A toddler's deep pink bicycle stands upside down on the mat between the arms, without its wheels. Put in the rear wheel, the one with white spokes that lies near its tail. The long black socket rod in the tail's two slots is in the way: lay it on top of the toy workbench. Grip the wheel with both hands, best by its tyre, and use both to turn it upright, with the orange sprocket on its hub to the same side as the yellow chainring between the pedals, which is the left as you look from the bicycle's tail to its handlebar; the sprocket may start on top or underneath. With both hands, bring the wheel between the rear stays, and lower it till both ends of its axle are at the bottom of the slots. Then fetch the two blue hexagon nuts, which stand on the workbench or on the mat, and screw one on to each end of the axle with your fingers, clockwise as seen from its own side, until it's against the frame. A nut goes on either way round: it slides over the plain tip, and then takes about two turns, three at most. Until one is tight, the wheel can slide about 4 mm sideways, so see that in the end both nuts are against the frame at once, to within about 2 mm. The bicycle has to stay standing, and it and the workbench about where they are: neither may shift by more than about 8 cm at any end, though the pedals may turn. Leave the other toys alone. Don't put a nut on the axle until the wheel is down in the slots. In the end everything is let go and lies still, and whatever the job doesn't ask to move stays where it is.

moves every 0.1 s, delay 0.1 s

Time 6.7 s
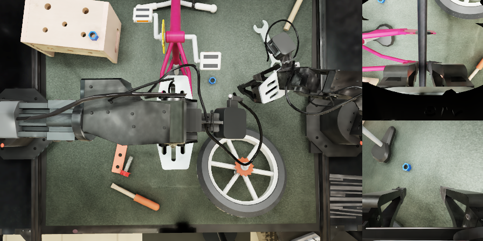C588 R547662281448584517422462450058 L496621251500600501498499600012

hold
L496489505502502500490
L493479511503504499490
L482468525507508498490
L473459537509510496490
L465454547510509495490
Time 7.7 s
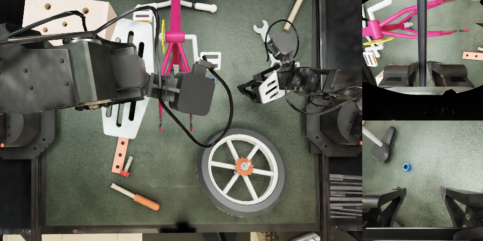C588 R547662281448584517422462450058 L481602271506599516516483597012

L454483556496490497490
L454493557490483496490
L456499557487480494490
L458510556486480493490
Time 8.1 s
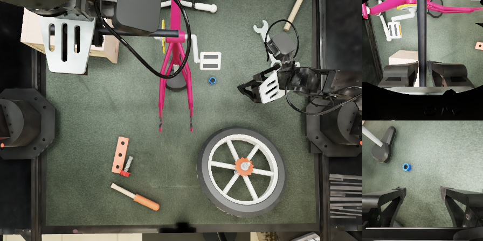C588 R547663281448584517422462450058 L466596291509599511502489599012

L461518554487482493490
L462530548491489495490
L462537543494495498490
L462545534498502501490
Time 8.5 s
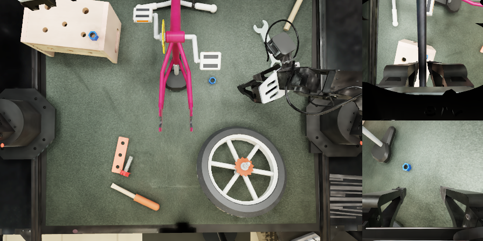C588 R547663281448584517422462450058 L452603310515599500484502599012

L461550528500506504490
L460554521502510506490
L458556517502512508490
L460552512502513509490
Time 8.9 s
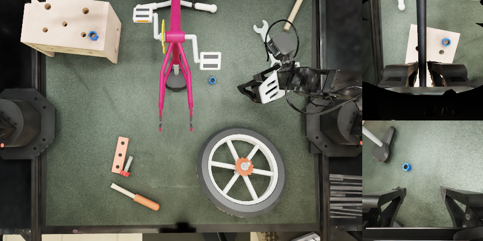C588 R547663281448584517422462450058 L439620319510600500494501600012

L462548507501513509490
L473541503500509506490
L482537500500505503490
L490531499
